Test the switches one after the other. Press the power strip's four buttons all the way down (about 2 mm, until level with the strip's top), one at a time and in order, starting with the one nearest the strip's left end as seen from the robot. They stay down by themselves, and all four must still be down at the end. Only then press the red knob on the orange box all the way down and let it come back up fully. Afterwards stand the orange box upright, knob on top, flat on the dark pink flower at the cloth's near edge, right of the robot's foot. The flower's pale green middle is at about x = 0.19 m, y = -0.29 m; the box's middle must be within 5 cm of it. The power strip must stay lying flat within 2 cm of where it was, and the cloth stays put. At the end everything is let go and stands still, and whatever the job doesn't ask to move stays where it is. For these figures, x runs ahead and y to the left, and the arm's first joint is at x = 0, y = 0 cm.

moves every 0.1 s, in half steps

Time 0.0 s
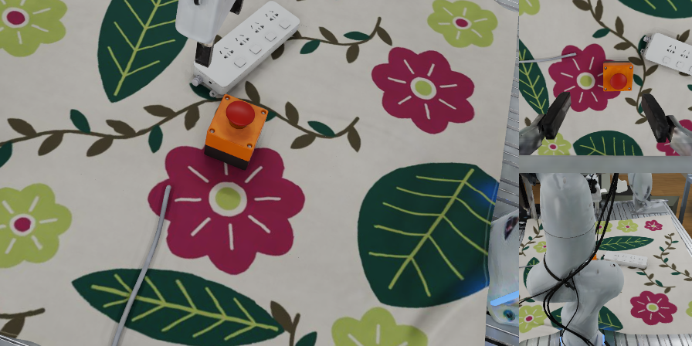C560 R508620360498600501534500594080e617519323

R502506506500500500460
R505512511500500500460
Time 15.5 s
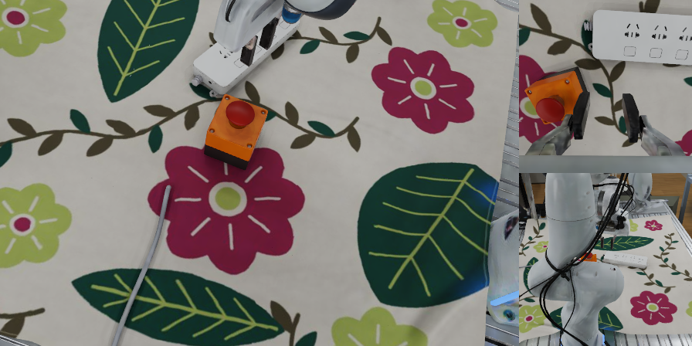C560 R523655384500600497558503581035e603523334

R490478376506526498500
R494482396506526498500
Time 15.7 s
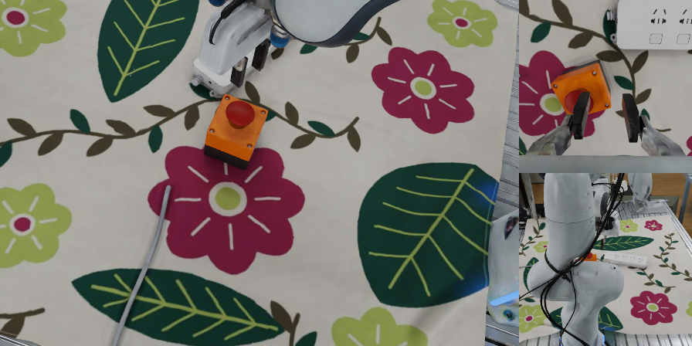C560 R520655374500600497563503578035e604523332

R502494423506524498500
R507506445506524499500
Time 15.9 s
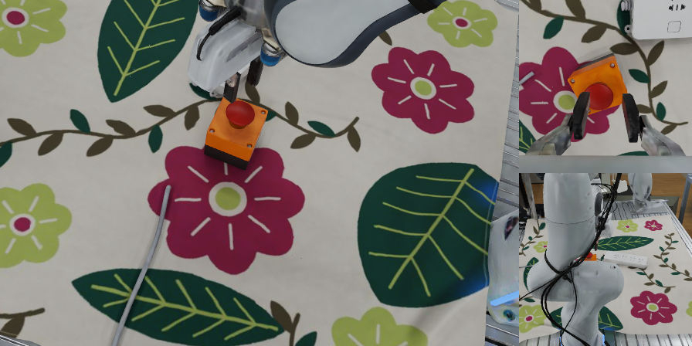C560 R519656368500600497567502575035e604522330

R513510468506522499500
R517512484506520498500
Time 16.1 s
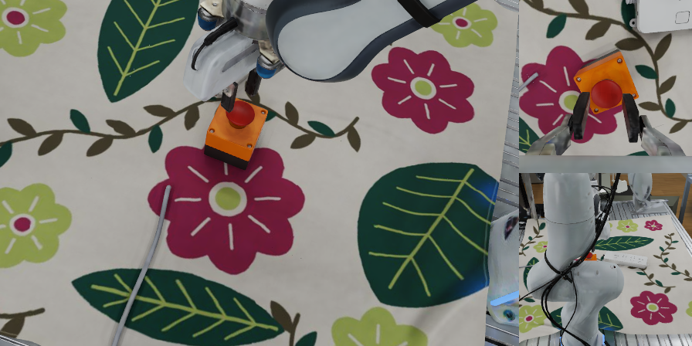C560 R519657365499600497570502571035e604522330

R517506493506514498500
R514500498506510498500
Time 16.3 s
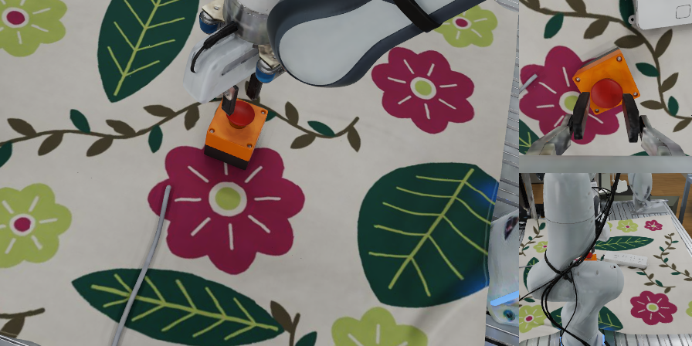C560 R519658365499600497572502569035e604522330

R512496497506506498500
R512494497506504498500
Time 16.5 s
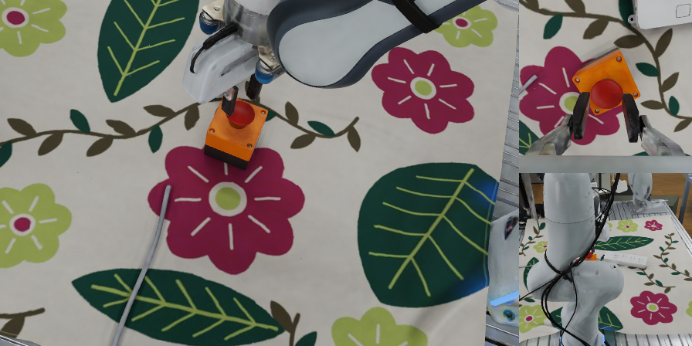C560 R519658365499600497572502569035e604523330

R512494497506504498500
R512494497506504498500
R512494497506504498500
R512494497506504498500
R512494497506504498500
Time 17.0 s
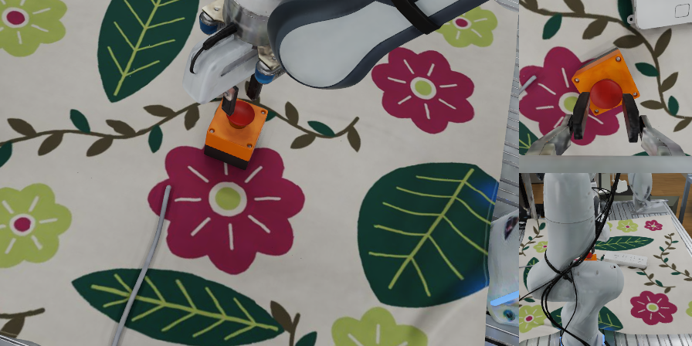C560 R519658365500600498573501569035e604523330

R512492497
R510492498
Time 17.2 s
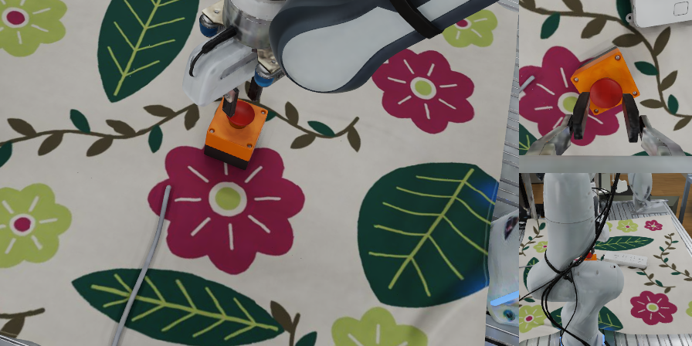C560 R519658365501600499573500568035e604523330

R508490499
R509490501
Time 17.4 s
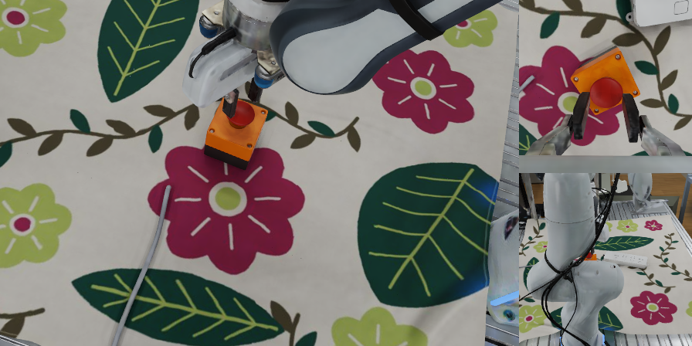C560 R519659364501600499573500568035e604523330

R507490501
R507490501
R509500501
R512512502
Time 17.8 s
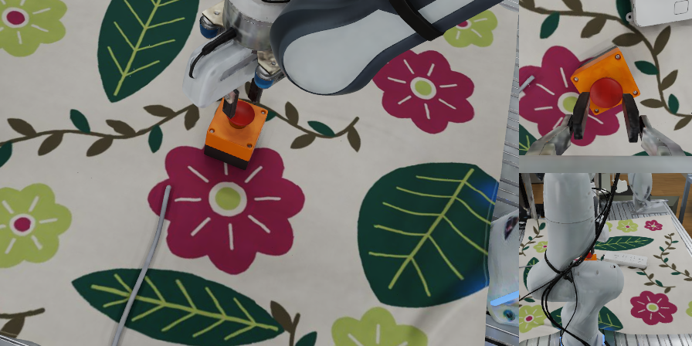C560 R520659364501600499573500568035e604523330

R512520502
R510528502
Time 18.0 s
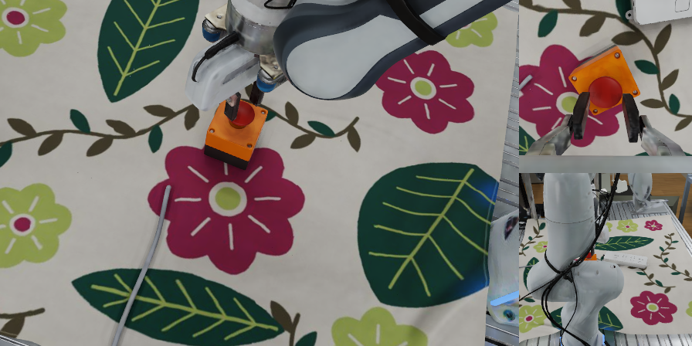C560 R520660364500600499573500568035e603523330

R506530504
R502532504
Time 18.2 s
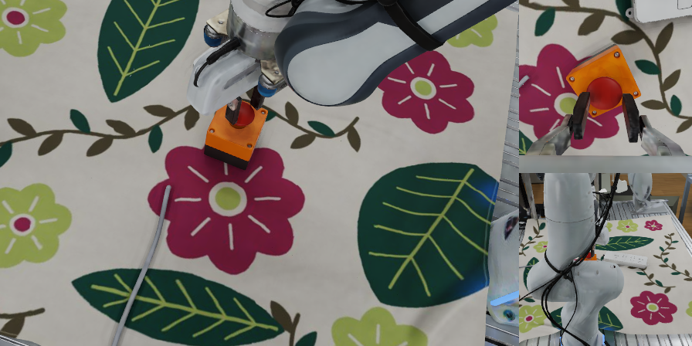C560 R521662364500600499573500568035e602523330

R502528504
R502526504
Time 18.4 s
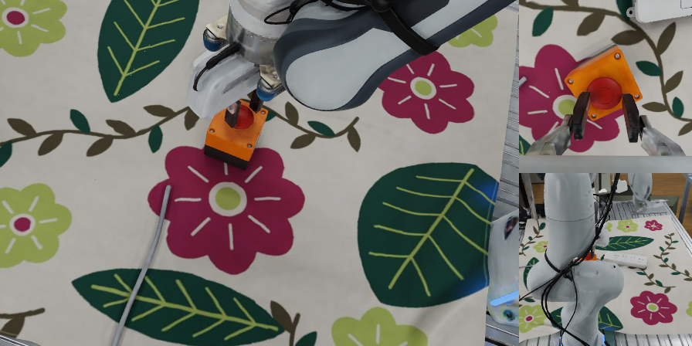C560 R521664364500600499573500568035e601523331

R502518504
R502514506
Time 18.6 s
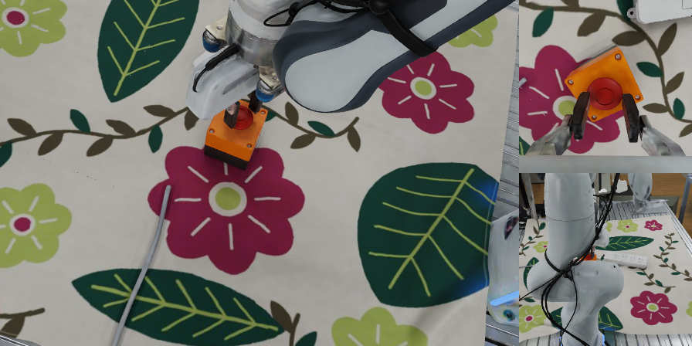C560 R520664364500600500573501568035e601524331

R504514505
R504514505
R504514505
R504514505
R504514505
R504512505
R504512505
R504512505
R504512505
R504512505
R504512505
R502500504
R502488504
R502486504499502498527
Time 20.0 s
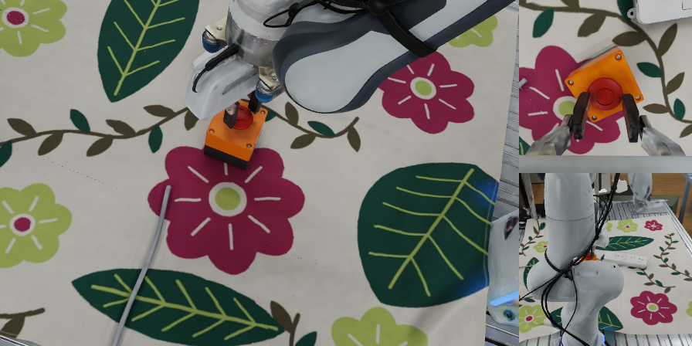C560 R520664364500600500573501568042e600524331

R502484504499500498527
R501492502499500498514
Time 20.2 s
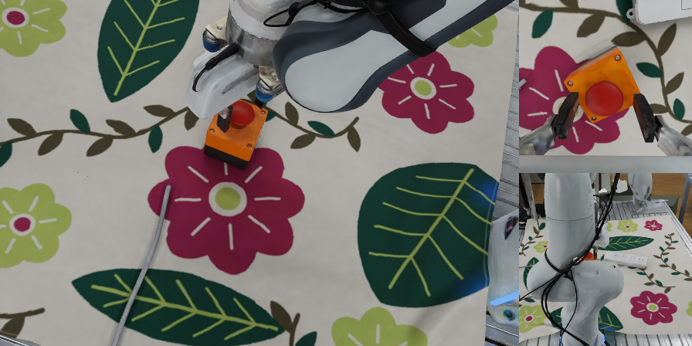C560 R520664364500600500574501568061e600524331

R501500502
hold
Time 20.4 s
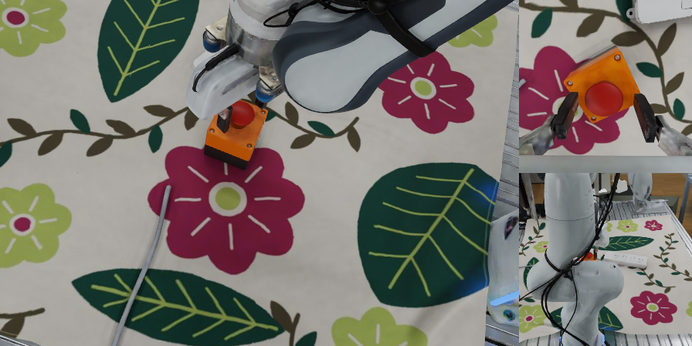C560 R521665364500600500574500568062e600524331

hold
R499494503
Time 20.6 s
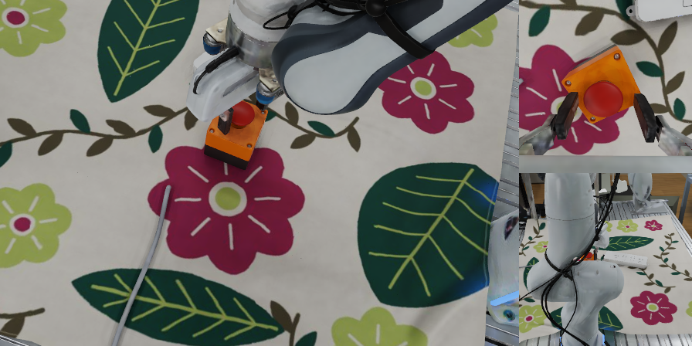C560 R521665364500600499574500568062e600524331

R497492503
R494490502
R494490502
R494490502
R494490502
R494490502
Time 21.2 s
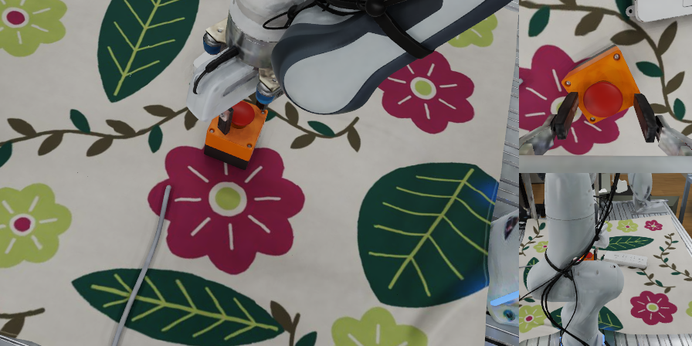C560 R521665364500600499574500568062e600524331

R496490502
R498492501
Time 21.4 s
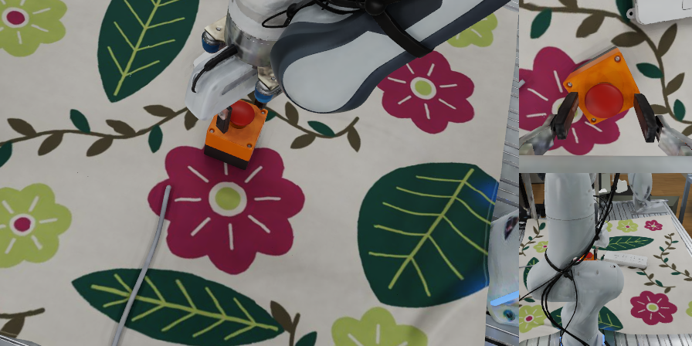C560 R520665364500600500574500568062e600524331

R500494500
R502496499
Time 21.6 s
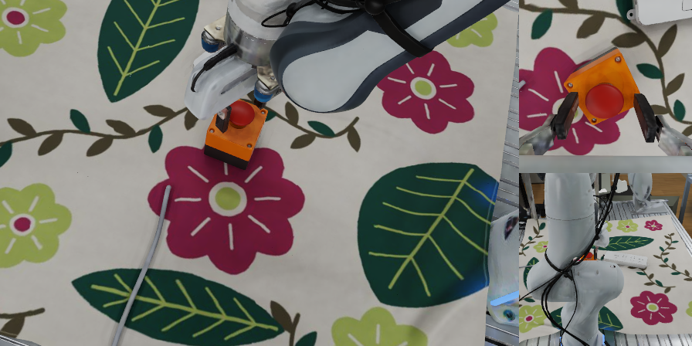C560 R520665364500600500574500568062e600524331

R502496499
R504496498
R504496498
R504496498
R504496498
R504496498
R504496498
R504496498
R504496498499500498469
